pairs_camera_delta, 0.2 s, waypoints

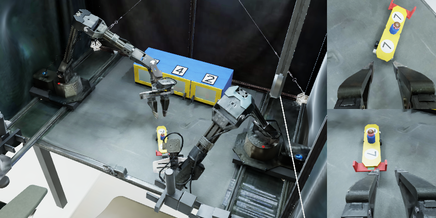R 33 178 1292, -4 -33 94, 100 -6 2, 23. L -12 28 1428, 18 98 0, -87 16 -47, 30. Camera 1076, 0 -73 -68

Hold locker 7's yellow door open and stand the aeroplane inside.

R: position x=+0 y=+5 z=-1 rotation rx=+3.0 ry=-1.6 rz=+0.0 grip=-1 | L: position x=-6 y=-11 z=+20 rotation rx=+4.5 ry=-10.7 rz=-1.0 grip=-3
